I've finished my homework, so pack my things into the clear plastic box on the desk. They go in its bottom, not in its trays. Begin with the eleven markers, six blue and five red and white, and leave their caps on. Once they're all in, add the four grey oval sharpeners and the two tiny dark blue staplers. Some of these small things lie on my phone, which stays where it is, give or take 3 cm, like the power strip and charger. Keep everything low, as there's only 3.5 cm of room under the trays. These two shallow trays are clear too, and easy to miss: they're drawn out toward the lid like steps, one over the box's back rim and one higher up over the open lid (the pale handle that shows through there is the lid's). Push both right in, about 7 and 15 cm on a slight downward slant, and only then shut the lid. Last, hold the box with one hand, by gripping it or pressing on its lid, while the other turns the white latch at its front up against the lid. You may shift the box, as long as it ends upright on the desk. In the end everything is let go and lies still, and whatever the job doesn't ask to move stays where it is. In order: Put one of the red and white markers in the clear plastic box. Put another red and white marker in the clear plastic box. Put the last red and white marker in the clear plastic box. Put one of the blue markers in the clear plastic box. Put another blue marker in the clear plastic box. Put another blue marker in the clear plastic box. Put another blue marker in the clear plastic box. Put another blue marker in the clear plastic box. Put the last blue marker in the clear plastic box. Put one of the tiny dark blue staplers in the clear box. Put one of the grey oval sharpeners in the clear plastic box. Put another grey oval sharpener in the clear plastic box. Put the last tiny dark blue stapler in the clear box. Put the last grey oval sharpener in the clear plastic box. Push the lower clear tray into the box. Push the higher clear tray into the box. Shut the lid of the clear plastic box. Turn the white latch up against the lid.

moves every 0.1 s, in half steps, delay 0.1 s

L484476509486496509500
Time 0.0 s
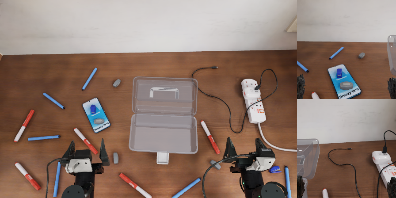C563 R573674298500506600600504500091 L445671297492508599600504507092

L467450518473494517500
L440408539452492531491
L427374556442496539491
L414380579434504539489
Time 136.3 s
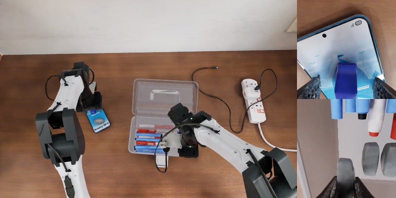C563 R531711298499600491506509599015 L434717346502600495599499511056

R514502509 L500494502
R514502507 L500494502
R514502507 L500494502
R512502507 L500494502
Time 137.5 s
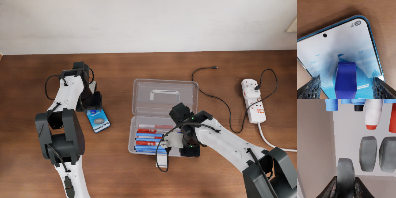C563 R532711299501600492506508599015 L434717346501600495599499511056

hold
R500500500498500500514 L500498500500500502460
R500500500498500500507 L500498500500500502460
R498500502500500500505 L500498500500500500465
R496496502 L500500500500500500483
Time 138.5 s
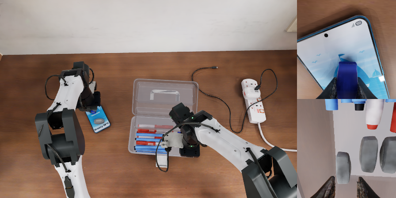C563 R533711299501600491506509599023 L434716346501600495599500511017

R479406517 L543404486502524500490
R475380517506500506500 L577386480508548500490
R507378510512528503500 L618396462506574498490
R540384502518556503500 L635418447502588498490
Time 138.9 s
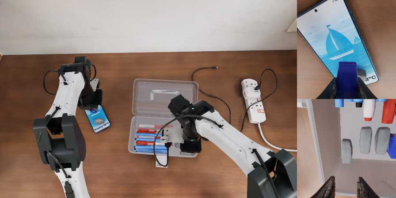C563 R532699299504599487507512599023 L441702342500600495600500498017

R585412488524592499507 L639444429494594496490
R622436490528618497507 L634456423488594497490
R645462474522632497507 L636460425488596497490
R650476466518636497500 L638460427492596494490
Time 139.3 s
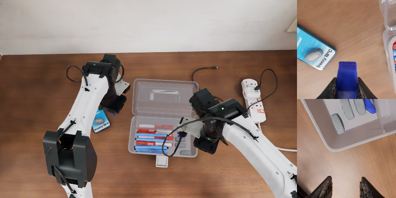C563 R546685297499600497549503587030 L466689330498600494587499451017

R648480464518636499506 L644472428494596492490
R644480465518636503500 L647482430493596490490
R640480465518632505505 L651498430493594488490
R632484465518626507500 L652510428491592486490
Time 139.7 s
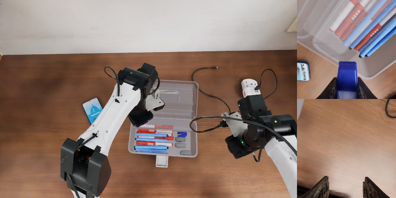C563 R568681293500600506591498540036 L487685318495599491557496418017

R603488469514600507500 L648528428489592487490
R575492476512578507500 L645544432487592487490
R537496486508546506500 L608586450486564493490
R512500493506524506500 L577618470488536495490
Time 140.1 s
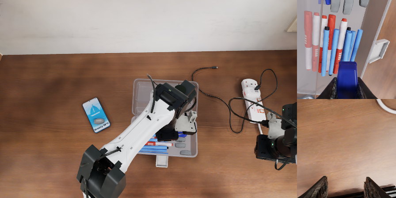C563 R589679287504599512598499479038 L513686303496600493505493400017

R498500498506510504500 L539626476486516501490
R496500498506506504500 L515626475484506505490
R494500496504504504500 L511610475484502505490
R494500496504504502500 L513598471484502505490
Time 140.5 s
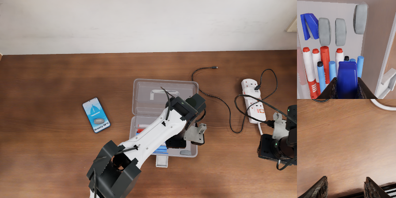C563 R590678287504599513596500473038 L520700302498600494495494400017

R496500496 L511574473486502505490
R498502498 L507556476486500505490
L503542480486500503490
L503538484488498503490
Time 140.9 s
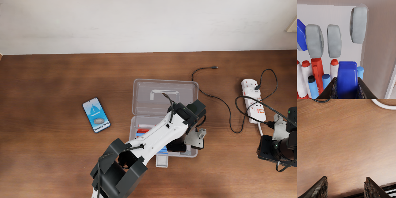C563 R590679287504599514596501472038 L521706300497600493493493400017

L503538484488498503490
L503538484488498503490
L503532484488500503490
L503520490492500500490
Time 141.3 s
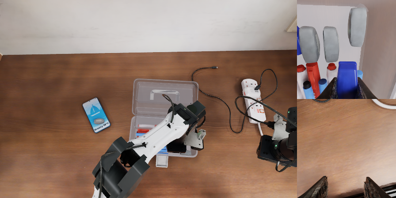C563 R590679286503599514596501471038 L521709300497600491494491401017

L504506494
hold
hold
hold
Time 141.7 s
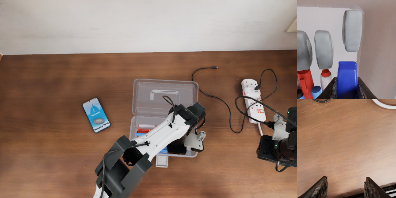C563 R590679287503599514596501471038 L521711298496599487494487401017

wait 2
L500500502502500500514
L500500502502500500508
L498498500500500502506
hold
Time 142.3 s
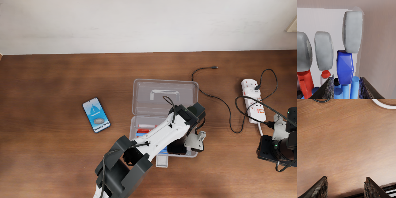C563 R590679287503599514596501471038 L522711298497599487494487401026

hold
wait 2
L512482507512500499493
L525468511522500499493
L520468509520500499500
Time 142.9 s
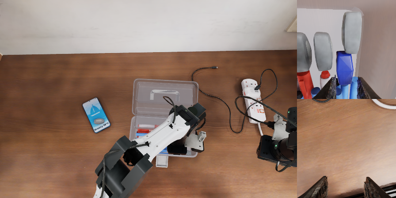C563 R590679287503599514596501471038 L522711297496599488494488401020

L515468515518498497500
L507468518514498493500
L509468518512498493500
L507468516510500493500
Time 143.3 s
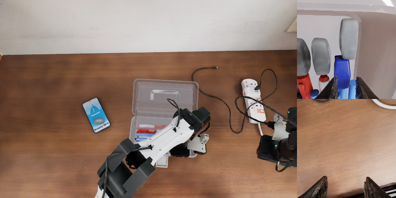C563 R590679287503599514596501471038 L523712297494599491494491401019

L507468514510500493500
L507472514510500493500
L505480512506500496500
L502492508
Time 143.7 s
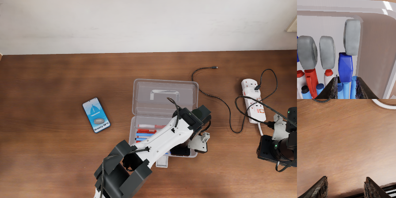C563 R590679287503599514596501471039 L524708298496600495494495400019

hold
hold
hold
L518508501504500500488
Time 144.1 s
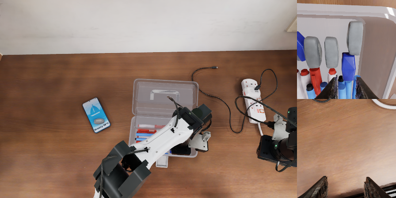C563 R590679287503599514596501471039 L525707299497600496494496400019

L538514502508500500488
L538526502508500502490
L528544499506498504500
L508562498502498508500
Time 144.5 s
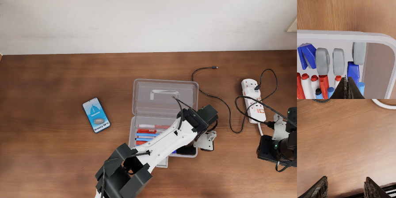C563 R590679287503599514596501471039 L530706300501600503493503400000

L494566496503496510500
L483568489501498512500
L477570485501498512500
L477558487505500512500
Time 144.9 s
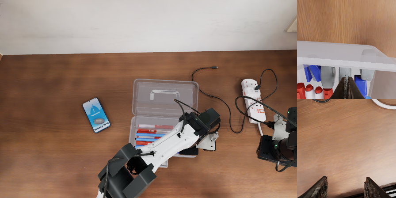C563 R590679287503599514596501471039 L533710302502600509494509401000

L473548489509500512500
L476534495513500509500
L474528499514498509500
L470528504514498509500
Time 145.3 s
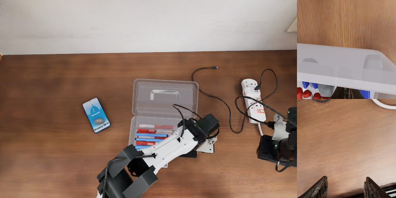C563 R590679287503599514596501471039 L532713302503599516494516402000

L468528506515498511500
L468530500507498512500
L470530494501498512500
L471530489499498512500
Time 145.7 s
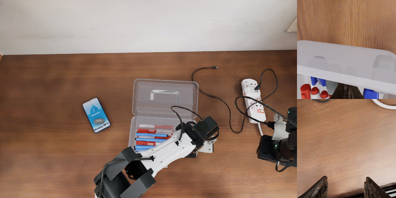C563 R590679287503599514596501471039 L532713304503597524494524403000

L473530487497498510500
L475530487497498510500
L475530487497498510500
L477528487495500510500
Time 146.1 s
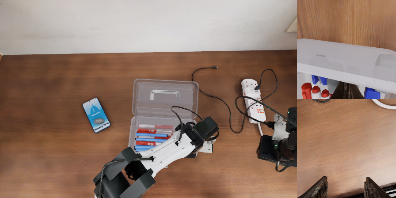C563 R590679287503599514596501471039 L532713305502597526494526404000

L479528487495500510500
L481528485492500508500
L481528485492500508500
L483528485492500508500
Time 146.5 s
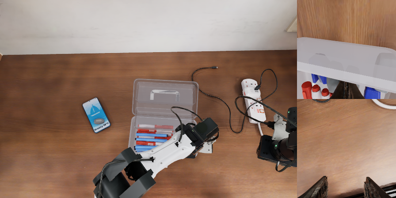C563 R590679287503599514596501471039 L531713305502596526494526404000

L483528487492500506500
L483528487492500506500
L489506489490500507500
L498484492490500509500
L501482480478500507500
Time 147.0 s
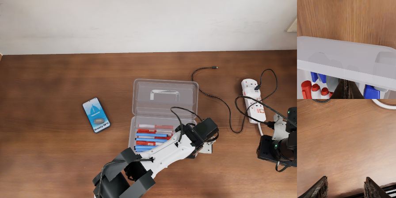C563 R590679287503599514596501471039 L530713304499597525493525403000

L519480479470500498500
L527492485472500491500
L526506491475498489500
L520518497484498491500
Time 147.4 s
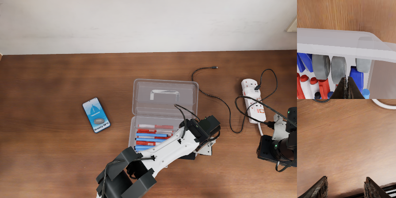C563 R590679287503599514596501471039 L529711300494599513492513401000

L516524501490498493500
L516526503494498492500
L512530503494500494500
L508526502494500496500
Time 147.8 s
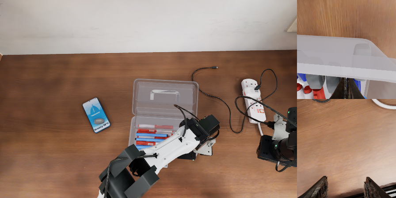C563 R590679287503599514596501471039 L530714299496599510493510401000

L504522498492500498500
L506514500494498496500
L506512502494498496500
L506512502494498496500
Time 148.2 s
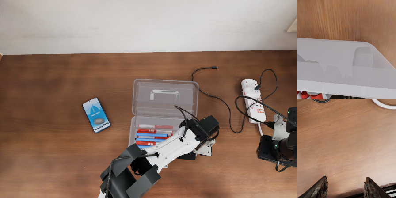C563 R590679287503599514596501471039 L530715299495599510493509401000

L506512502494500496500
L506508502496500496500
L506502502
L506498504
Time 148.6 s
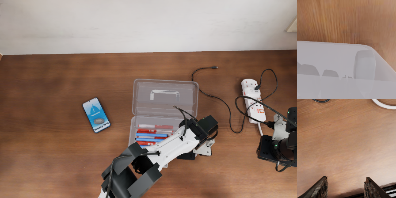C563 R590679287503599514596501471039 L530717299496600507493507400000

L504498502
L504498504
L504496504
L504496504
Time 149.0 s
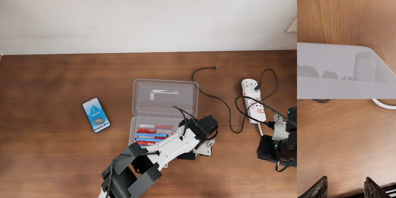C563 R590679287503599514596501471039 L530717299496600507494506400000

L504496504
L504496504
L502496502
hold
hold
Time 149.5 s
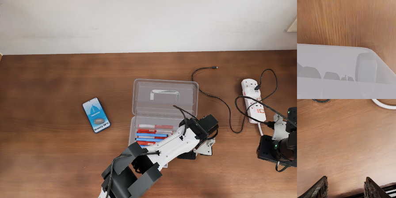C563 R590679287503599514596501471039 L530717299497600507493507400000

hold
L496498506508500500500
L495500510516500499500
L487500513522500501500
L474498507524500505500
L476488509526500505500
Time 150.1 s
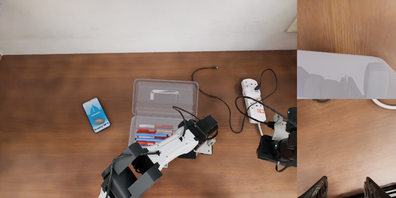C563 R590679287503599514596501471039 L532718302500599513494513401000

L478488509524500505500
L480488505516498505500
L480488501512500507500
L484488497508500506500
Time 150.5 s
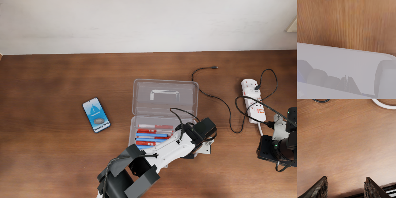C563 R590679287503599514596501471039 L531718304501598521494521402000

L486488495508500506500
L486488495506500504500
L486488495506500504500
L490488497
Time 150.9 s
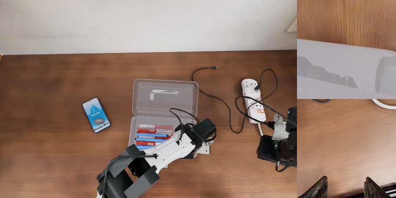C563 R590679287503599514596501471039 L529718304499597523494523403000

L498490498
L502492498
L504494498
L502498498
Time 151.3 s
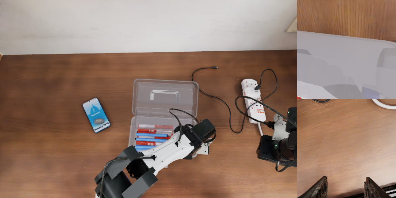C563 R590679287503599514596501471039 L528717304498597525494525403000

hold
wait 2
L502478492492500500514
L501456486486500499505
L503418486478498497505
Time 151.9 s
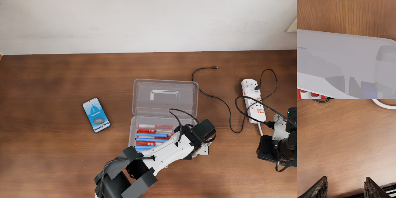C563 R590679287503599514596501471039 L527716303495597523493522403006

L512390491474498491500
L508366498475498487516
L496360506477498487513
L451386529483496487510
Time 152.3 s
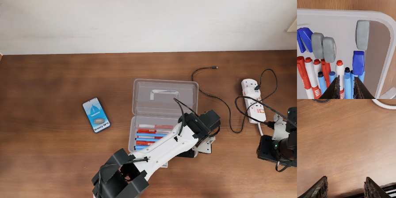C563 R590679287503599514596501471039 L526702299492599511492510401014

L414414546491494486500
L375448557493494490506
L359468555492498494500
L352492548490500499506
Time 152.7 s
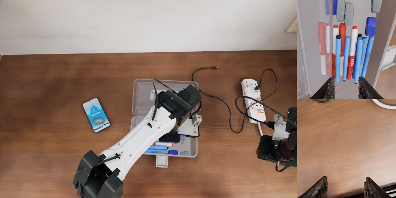C563 R590679287503599514596501471039 L513685306497600507499507400025

L352506544488502499500
L354516544488504499506
L354522544490504497500
L358536543490506497506
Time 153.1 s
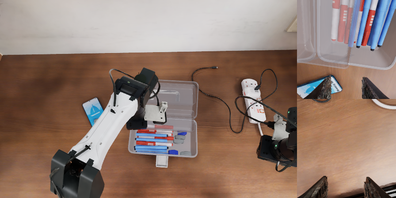C563 R590679287503599514596501471039 L487684316496600503505504400032

L362546545492506494500
L366556547492506494506
L366570545490506497500
L384594538486506497505
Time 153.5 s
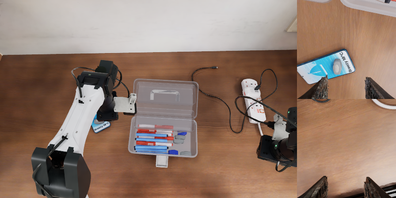C563 R590679287503599514596501471039 L459688326496600504509504400040

L398606533486506495500
L441616517488506495500
L472624501488506495500
L497614486486506495500
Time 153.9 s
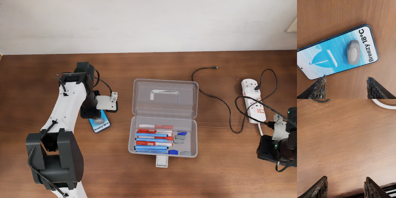C563 R590679287503599514596501471039 L443701333496600504509504401044

L501602484486504495500
L501572486488502495500
L501550488488502495500
L501534490490502495500
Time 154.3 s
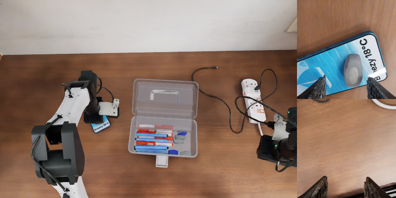C563 R590679287503599514596501471039 L443712332496600502507502400044

L502532492490500495500
L502532492490500495500
L502532492490500495500
L502524494494500494500
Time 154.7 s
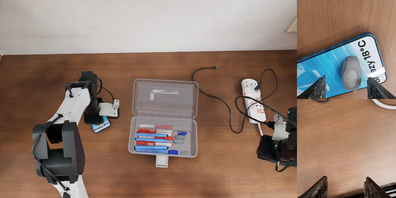C563 R590679287503599514596501471039 L443713331496600501507501400044

L500510498
hold
hold
hold
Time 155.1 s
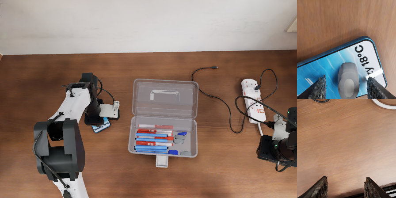C563 R590679287503599514596501471039 L443716331498600498507498400044

hold
hold
L498500500500500500460
L498502500500500500460
